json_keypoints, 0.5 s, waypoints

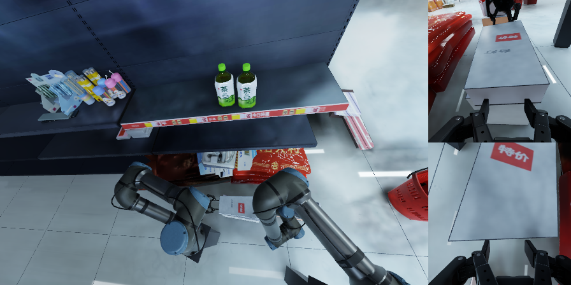R 335 0 219, 5 42 -91, 85 45 26, 61. L 228 323 212, 30 -77 -57, -95 -30 -9, 60. Camera 121 39 1493, 42 35 -84, 38 -90 -19
{"right": {"points": [328.7, -49.9, 328.1, 300.5, -18.4, 208.7, 369.3, 18.2, 229.4]}, "left": {"points": [192.0, 415.3, 280.2, 189.6, 311.1, 208.5, 265.8, 335.3, 215.6]}}

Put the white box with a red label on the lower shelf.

{"right": {"points": [326.7, -44.6, 328.9, 298.9, -12.8, 209.7, 367.2, 23.7, 230.4]}, "left": {"points": [194.1, 408.9, 281.5, 191.9, 304.8, 209.9, 267.5, 328.7, 216.9]}}
